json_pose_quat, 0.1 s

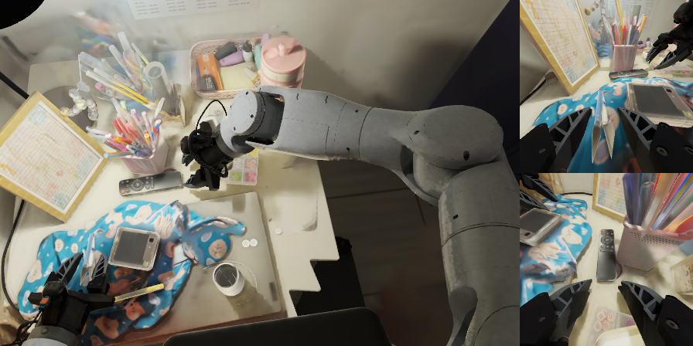R 421 119 40, -2 66 -75, 100 4 1, 47. L 256 321 50, 87 -15 -47, -17 -99 0, 41. Camera 82 5 827, 37 -5 -93, -13 -99 0
{"right": {"position": [0.421, 0.119, 0.040], "rotation": [0.255, -0.646, -0.675, -0.248], "gripper": 0.047}, "left": {"position": [0.256, 0.321, 0.050], "rotation": [0.044, 0.854, -0.073, 0.514], "gripper": 0.041}}

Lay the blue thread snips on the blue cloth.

{"right": {"position": [0.419, 0.121, 0.038], "rotation": [0.257, -0.647, -0.674, -0.247], "gripper": 0.048}, "left": {"rotation": [0.044, 0.854, -0.072, 0.513], "gripper": 0.042}}
